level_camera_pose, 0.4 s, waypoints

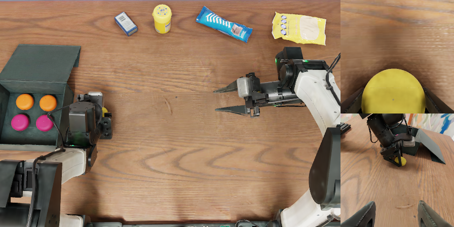R 124 716 283, -96 28 -2, -8 -22 97, 40. L -203 892 303, 2 74 67, 100 -1 -3, 49. Camera 906, 1 94 33, 100 -1 0
R531679321404528498492478597040 L449723326502574567600499497049

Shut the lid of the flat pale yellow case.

L449723326502574568600500497066
